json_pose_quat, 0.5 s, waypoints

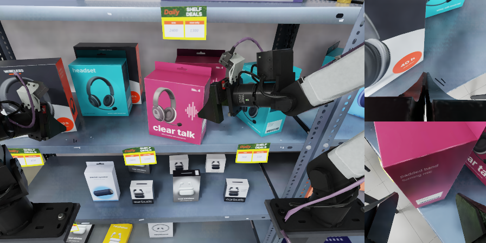R 274 -106 126, 60 75 -29, 78 -63 -1, 87. L 291 343 48, 85 -43 -30, -44 -90 4, 0. Camera -256 -4 424, 84 -3 -55, -3 -100 1
{"right": {"position": [0.274, -0.106, 0.126], "rotation": [0.261, -0.727, -0.341, -0.536], "gripper": 0.087}, "left": {"position": [0.291, 0.343, 0.048], "rotation": [0.150, 0.790, -0.169, 0.571], "gripper": 0.000}}

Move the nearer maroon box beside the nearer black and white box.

{"right": {"position": [0.274, -0.104, 0.127], "rotation": [0.265, -0.724, -0.344, -0.536]}, "left": {"position": [0.293, 0.342, 0.054], "rotation": [0.145, 0.781, -0.180, 0.580]}}
